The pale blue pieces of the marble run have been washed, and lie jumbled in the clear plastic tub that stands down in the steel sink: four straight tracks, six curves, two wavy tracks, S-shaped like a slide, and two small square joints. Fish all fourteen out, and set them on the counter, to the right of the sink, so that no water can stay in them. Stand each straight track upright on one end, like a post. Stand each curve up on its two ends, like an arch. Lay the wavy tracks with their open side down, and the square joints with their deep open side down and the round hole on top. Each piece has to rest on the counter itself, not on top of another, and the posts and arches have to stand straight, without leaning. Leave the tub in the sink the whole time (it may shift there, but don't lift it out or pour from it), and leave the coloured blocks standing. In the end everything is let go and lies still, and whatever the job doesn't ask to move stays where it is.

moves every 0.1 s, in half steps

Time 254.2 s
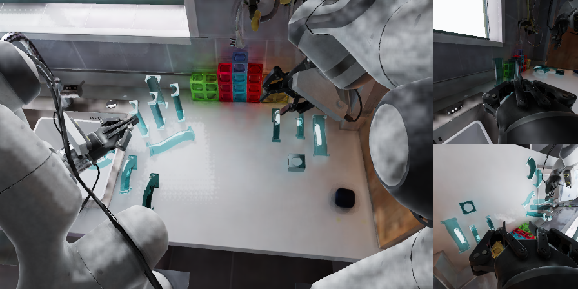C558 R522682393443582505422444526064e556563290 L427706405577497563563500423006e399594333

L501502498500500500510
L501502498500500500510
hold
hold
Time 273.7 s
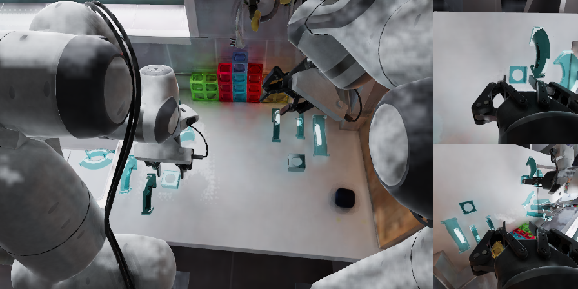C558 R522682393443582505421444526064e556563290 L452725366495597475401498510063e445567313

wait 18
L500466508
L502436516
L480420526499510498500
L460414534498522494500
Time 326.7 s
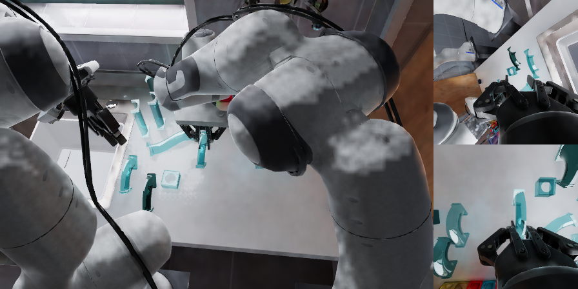C558 R476720387496596473401498510023e524585320 L423692373552574458436567538055e425569315

R493500504
R492500502
R494502502
R494502500
R498500499
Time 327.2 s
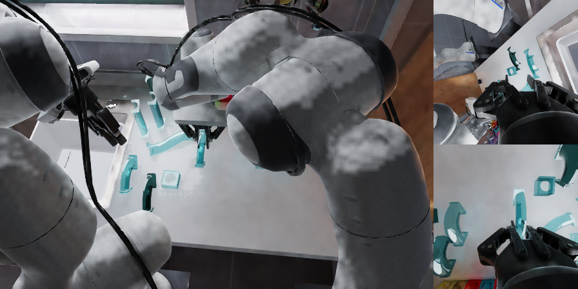C558 R475720388496596473400498509023e523586320 L423692373552574458436567538055e425569315

hold
hold
hold
hold
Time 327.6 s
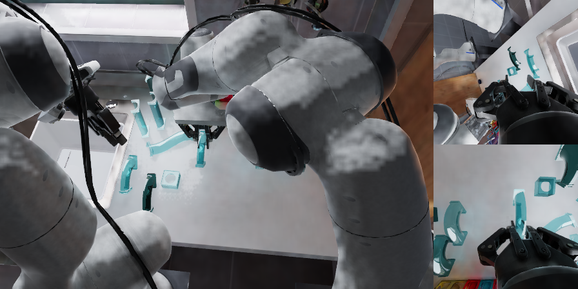C558 R475720388496596472400498508023e523586320 L423692373552574457437567538055e425569315

hold
hold
R497498497
R498498499
hold
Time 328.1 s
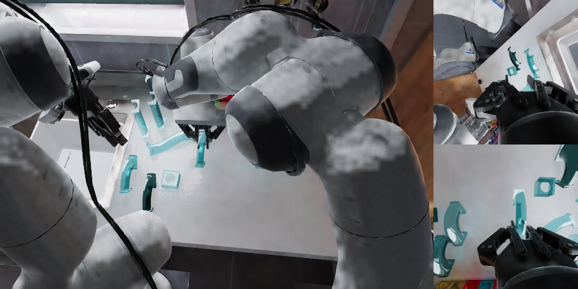C558 R475720388496596472400498508023e523586320 L423693373552574457437567538055e425569315

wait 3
R499508498
R500518500499500498490
R500524500499500496490
R500528500
R501528502
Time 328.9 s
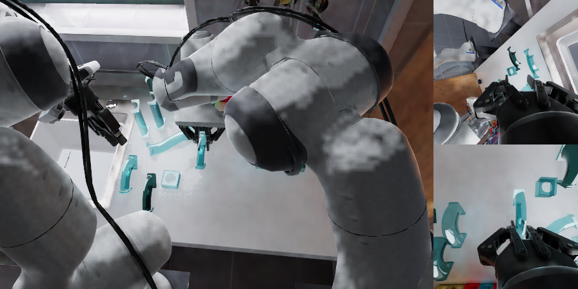C558 R475722387496596471400498508023e522587321 L423693373552574457437567538055e425569315

R499526504
R500526506
R498526509
R496526509
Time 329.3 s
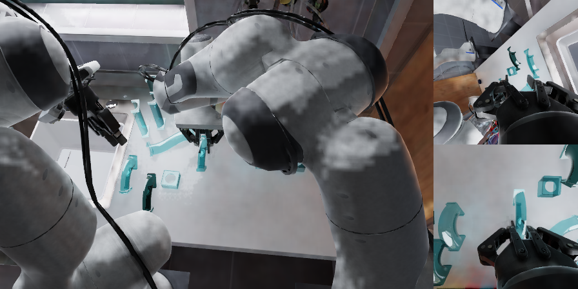C558 R476725386497595470400499508023e522588322 L423693373552574457437567538055e425569315

R496526509
R495522512
R495518512
R495514512
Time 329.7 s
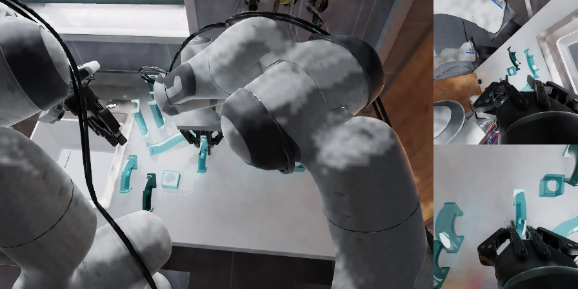C558 R476726386498595469400500508023e521589322 L423693373552574457437567538055e425569315

R495512512
R495510512
R495510512
R494510510502502501516
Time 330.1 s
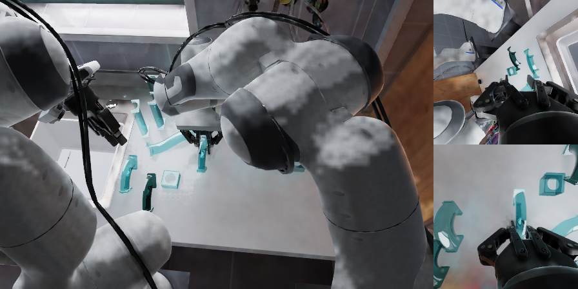C558 R476726387497595470400500508023e521590323 L423693373552574457437567538055e425569315

R496508507502502499516
R497508503500502500516
R498506501500502500508
hold
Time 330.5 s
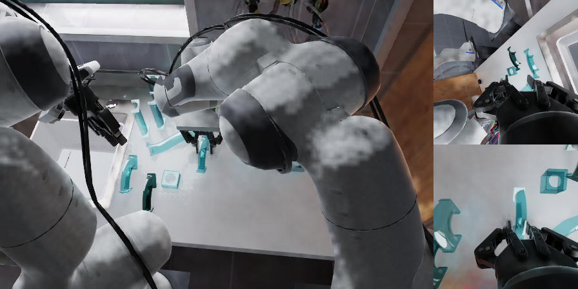C558 R476728388497596471400500508038e520590323 L423693373552574457437567538055e425569315

hold
R498496499
R499496498
R501496498
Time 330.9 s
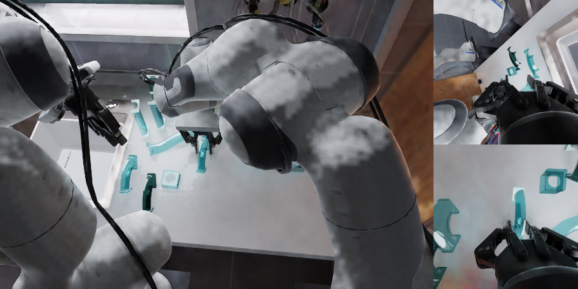C558 R475728388497596471400499508038e520591323 L423693373552574457437567538055e425569315

R502496499
R502496499
R501496498
R501496498
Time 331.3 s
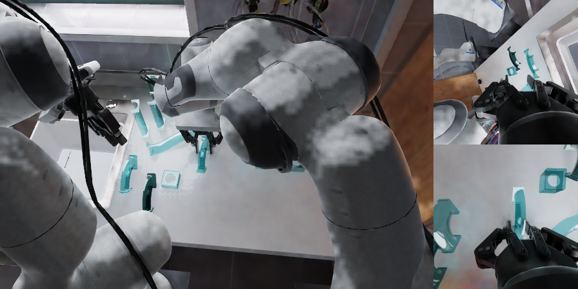C558 R475728388497596471400499509038e521590323 L423693374552574457436567538055e425569315

R501496498
R501496498
R501496498
R501496498
R501496498
R501498498
R501498498
R503500497
R503500497
R503500497
R503500497
R504470505
R504442513
R497410528502504501500
R492390540507508504500
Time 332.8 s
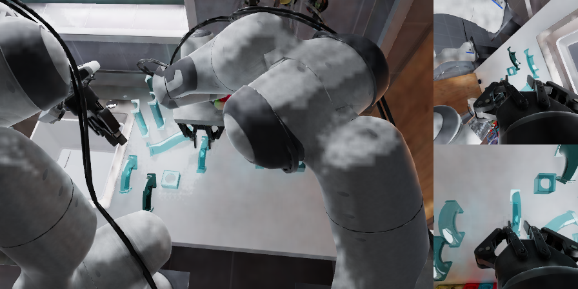C558 R474720390495596471401498511038e523587322 L423693374552574457436567538055e425569315

R517398539515512508500
R543416534520516513500
R560442521518516514500
R563462511519514515500
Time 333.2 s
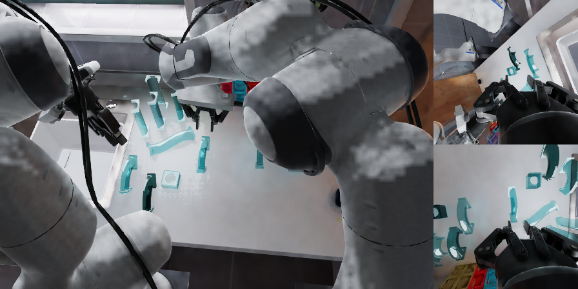C558 R478707396488597479402491519038e529580317 L423693374552574457436567538055e425569315

R553476504518510514500
R542482501516508512500
R531486500515506510500
R525488501513506509500
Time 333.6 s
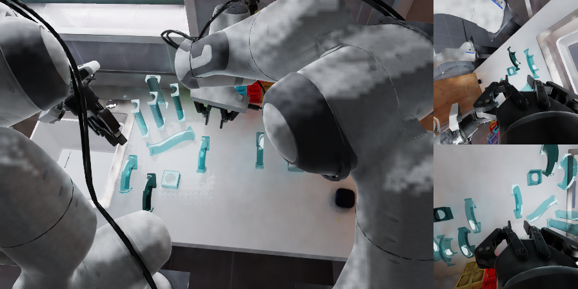C558 R484704396482597486404486524038e534575312 L423693374552574457436567538055e425569315

R522490504513504509500
R521490507512504507500
R521492509512504507500
R521492509512504507500
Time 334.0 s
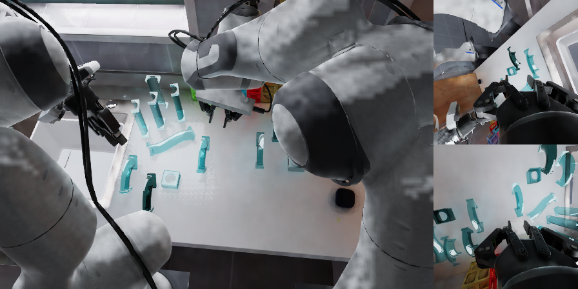C558 R487702396479597489406483528038e536573310 L423693374552574457436567538055e425569315

R521492509510504507500
R521492509510504507500
R515494508510502506500
R510496507509500504500
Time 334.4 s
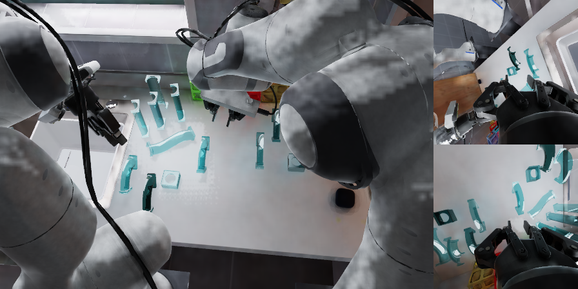C558 R489701396477597492407480531038e538572308 L423693374552574457436567538055e425569315

R506498507507498502500
R504500507507498502500
R503500510507496502500
R503502510507496502500
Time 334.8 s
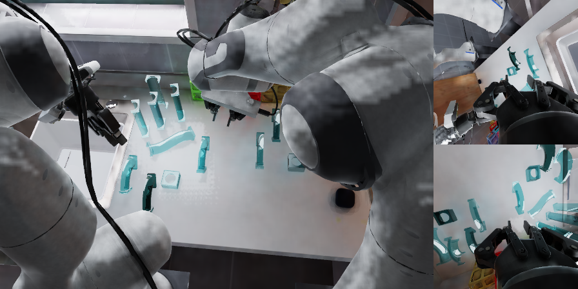C558 R490701396476597493407479531038e538572308 L423693374552574457436567538055e425569315

R502502508507496502500
R501500504
hold
hold
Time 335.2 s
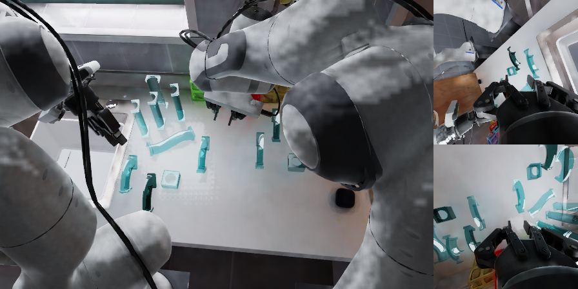C558 R490701397476597495407478529038e538572308 L423693374552574457436567538055e425569315

hold
hold
hold
hold
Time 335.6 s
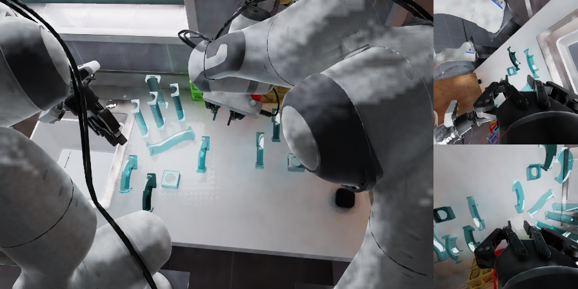C558 R490701397476597495407478529038e538571307 L423693374552574457436567538055e425569315

hold
hold
hold
hold
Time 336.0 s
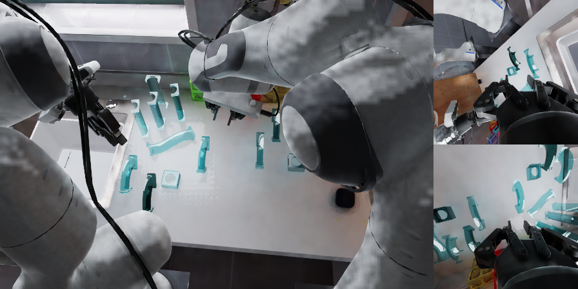C558 R490701397476597495407478529038e538571307 L423693374552574457436567538055e425569315

hold
hold
hold
hold
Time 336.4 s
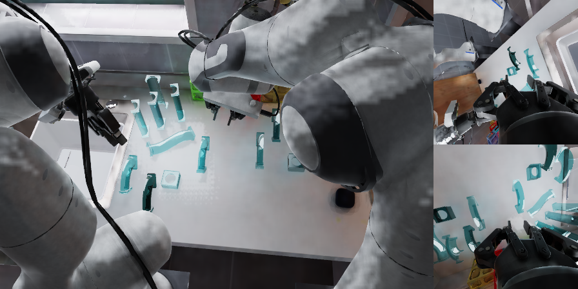C558 R490701397476597495407478529038e538571307 L423693374552574457436567538055e425569315

hold
hold
hold
hold
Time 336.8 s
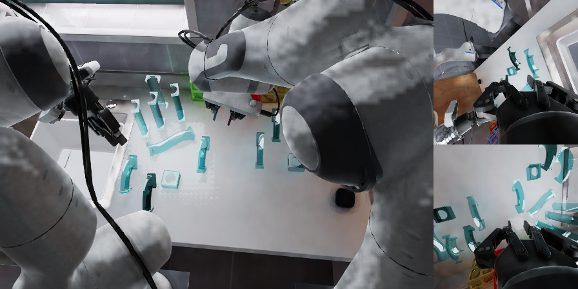C558 R490701397476597495407478529038e538571307 L423693374552574457436567538055e425569315

done
